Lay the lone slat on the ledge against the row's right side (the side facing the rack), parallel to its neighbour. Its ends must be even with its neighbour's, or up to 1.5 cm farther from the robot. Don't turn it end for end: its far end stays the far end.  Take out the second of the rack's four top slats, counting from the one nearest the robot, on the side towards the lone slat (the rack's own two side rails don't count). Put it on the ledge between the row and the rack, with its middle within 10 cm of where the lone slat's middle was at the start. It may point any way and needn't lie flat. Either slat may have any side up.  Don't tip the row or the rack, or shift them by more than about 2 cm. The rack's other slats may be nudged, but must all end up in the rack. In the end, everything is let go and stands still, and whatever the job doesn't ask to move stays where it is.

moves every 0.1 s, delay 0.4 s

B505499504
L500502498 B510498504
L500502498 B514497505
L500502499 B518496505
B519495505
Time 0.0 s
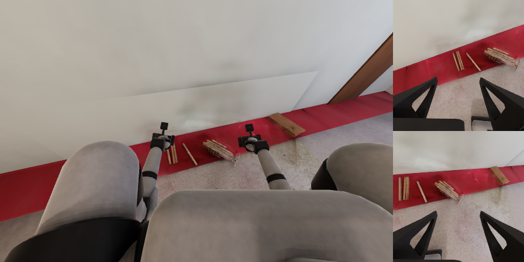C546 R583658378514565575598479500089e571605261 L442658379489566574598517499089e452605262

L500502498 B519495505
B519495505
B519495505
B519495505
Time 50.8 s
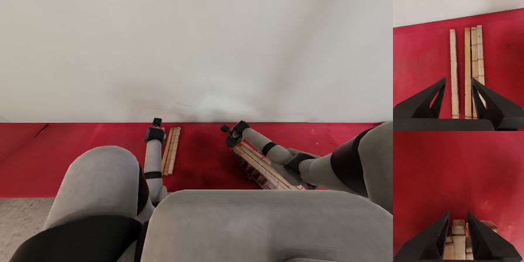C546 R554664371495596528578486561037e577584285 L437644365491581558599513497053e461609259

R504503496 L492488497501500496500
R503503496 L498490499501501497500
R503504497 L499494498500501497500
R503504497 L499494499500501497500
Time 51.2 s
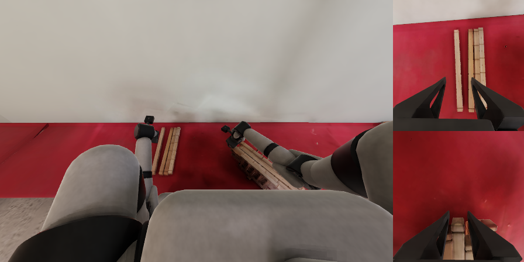C546 R555664371495596529578486561037e578585284 L430637362496582558600506497053e454607258

R503504496 L498493499
R503503496 L499493499501500497500
R503504496 L499494499500500497500
R503504497 L501496500
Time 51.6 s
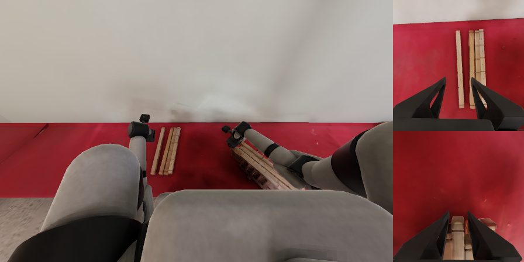C546 R556664370495596529578485561037e579585283 L427634361499582558600503497053e451606258

R503504497 L504497502
R502504497 L505499501
R502504497 L505500501
R501503498 L505499501
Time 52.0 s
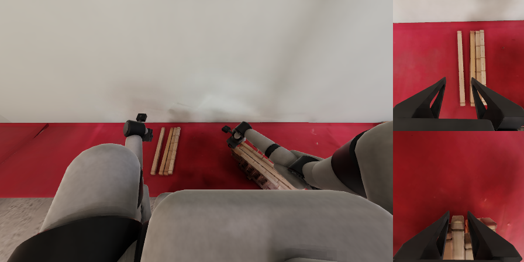C546 R556664370495596529578485561037e579585283 L425632360500582558600502498053e449606258

R501503498 L503500501
R500503499
R500502499
R500502499
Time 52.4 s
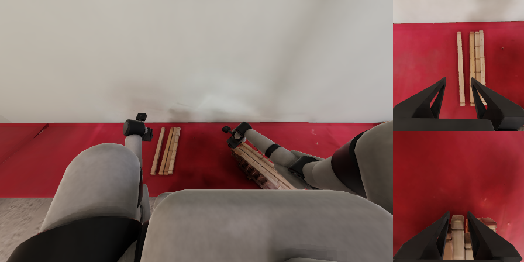C546 R556664370495596529578485561037e579585283 L425631360500582558600501498053e448605258

R501502499
R500502499
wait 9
R500501500500500500463
R500501500500500500463
R501501501500500500477
R500499503500499500477
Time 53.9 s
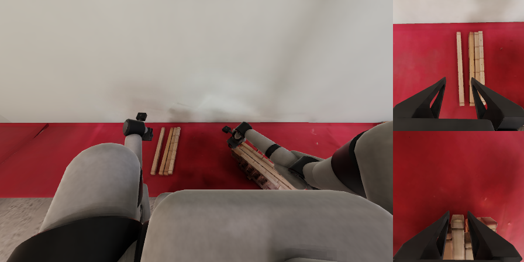C546 R556664369495596529578486561037e580585283 L425631360501582558600501498053e448605258

R500500503500499500477
R500494503
R498488502
R499475501
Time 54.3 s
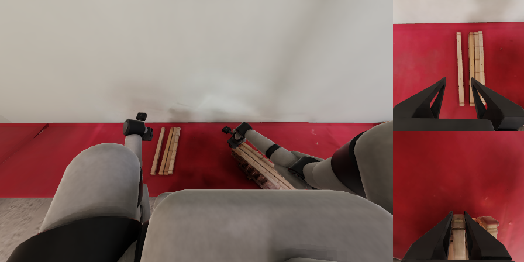C546 R557665369496596528578486561024e580585283 L425631360501582558600501498053e448605258

R498466502
R499459504
R500458505
R500460504
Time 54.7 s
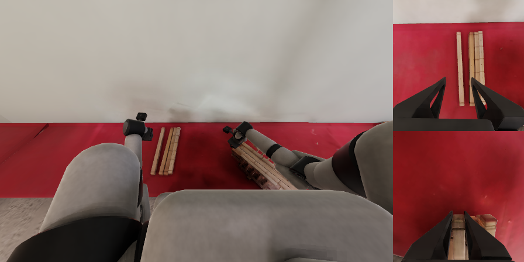C546 R557664368496596527578486560024e580585283 L425631360501582558600501498053e448605258

R499460504
R499474504
R499488504
R499498502
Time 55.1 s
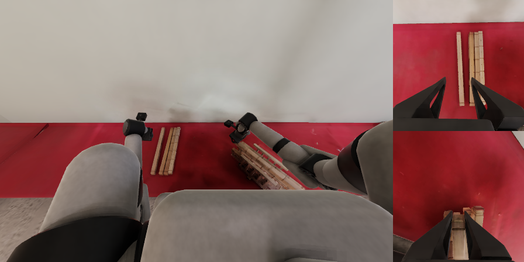C546 R557649368496596527578487561024e585580283 L425631360501582558600501498053e448605258

R498499501
R498499501
hold
hold
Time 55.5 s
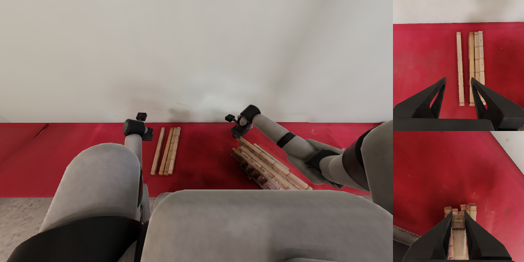C546 R557640369496596528578486561024e588577284 L425631360501582558600501498053e448605258

hold
R487500492500493501490
R474499484500486502490
R478498487500488501490
R481497489501488500490
R477496488501485500490
R480498490500488500490
R481498490500489500490
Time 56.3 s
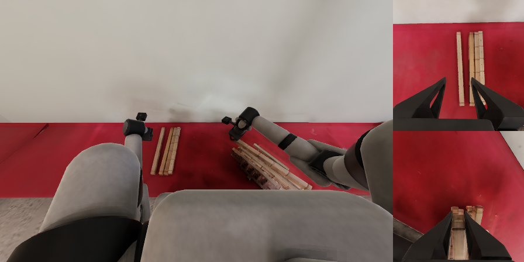C546 R550641364491596525571489570024e590576283 L425631360501582558600501498053e448605258

R478496489501485499490
R480496491501487499490e502487505
R479497491501488500490
R476496489501486500490
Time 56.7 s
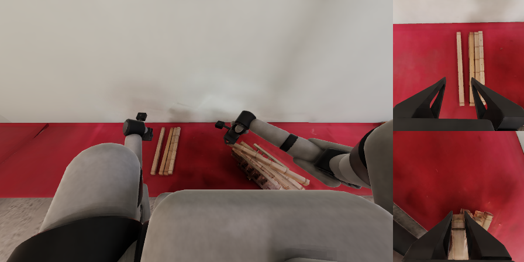C546 R542641358486597521559491581024e591573282 L425631360501582558600501498053e448605258

R481498492501489500490
R478498489500488500490
R474497488501485500490
R478497490501487500490
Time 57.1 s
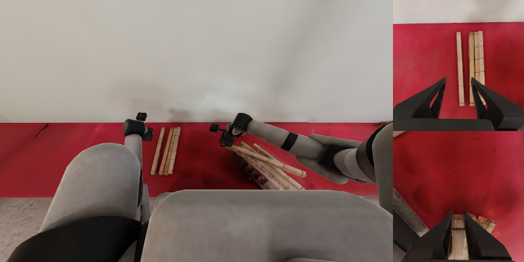C546 R533641352483597518543491590024e592569284 L425631360501582558600501498053e448605258

R476497490500487501490
R473497489500485500490
R477497493501488500490
R476498490501488501490
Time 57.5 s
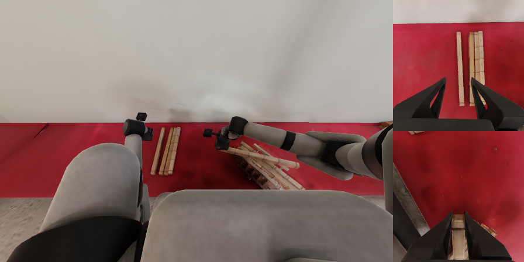C546 R525641345480597512526493596024e591566286 L425631360501582558600501498053e448605258

R475500487501485500490
R479499491501488500490
R476498490500487500490
R474499487500485500490
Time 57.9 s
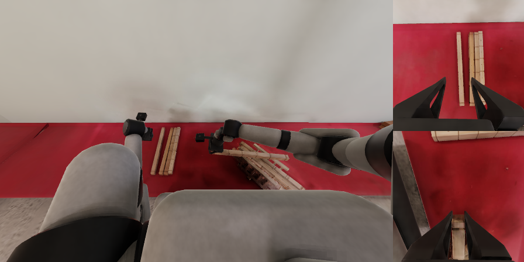C546 R515641340477597507509495599024e588563288 L425631360501582558600501498053e448605258

R478498491501488500490
R475498488500487501490
R473498487500484500490
R478498491501488500490
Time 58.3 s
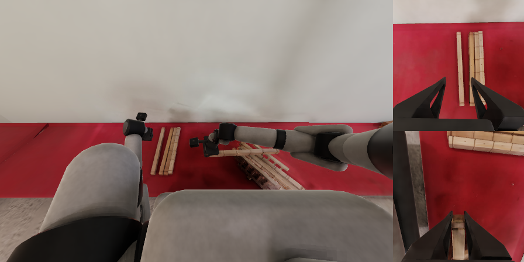C546 R508641334477597502492496600024e586562290 L425631360501582558600501498053e448605258

R475498489501488501490
R473500486500485500490
R477499489500487500490
R474498489501486501490
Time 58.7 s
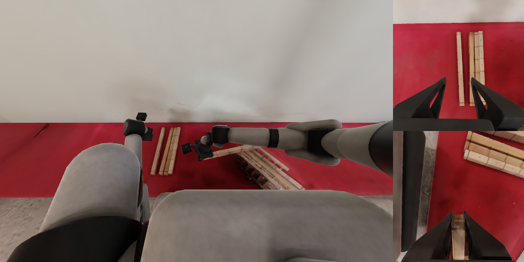C546 R498641328476597496473498596024e581560293 L425631360501582558600501498053e448605258

R474501487501484500490
R479500490501488501490
R476505488500488501490
R477514488500485500490
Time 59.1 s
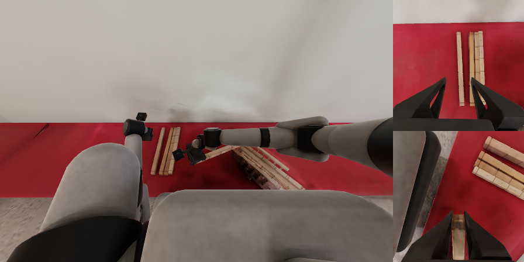C546 R489641322477597490457499590024e575560296 L425631360501582558600501498053e448605258

R475524486500486500490
R478529487500490501490
R484533490500493500490
R486534491500494500490
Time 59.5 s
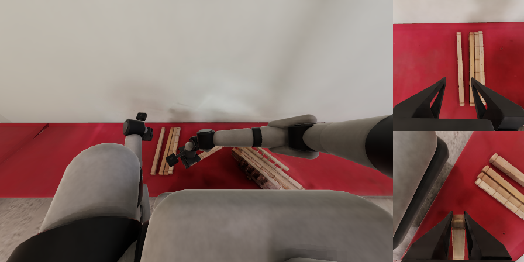C546 R482643318479597487442499582024e570561297 L425631360501582558600501498053e448605258

R484534493500494501490
R484533492500493501490
R486532492500494501490
R487529494501494501490
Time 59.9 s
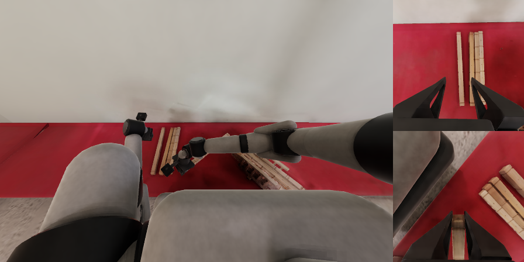C546 R476654313482597483432500573024e561566297 L425631360501582558600501498053e448605258

R488524495501495501490
R489519496501496501490
R491515497501498502490
R494513499
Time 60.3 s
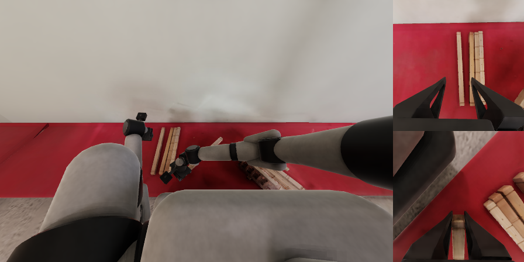C546 R472667311484597481426501568024e554573295 L425631360501582558600501498053e448605258

R496511500
R497510501
R495507501
R494504501
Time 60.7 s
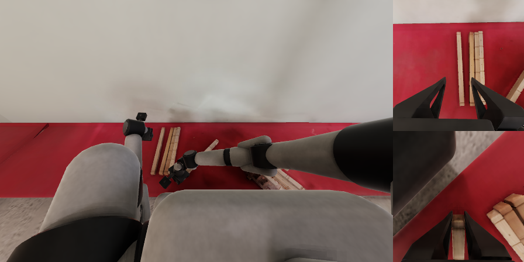C546 R469675309485597480424501565024e549577293 L425631360501582558600501498053e448605258

R495505501
R496507501
R496507500
R496503500
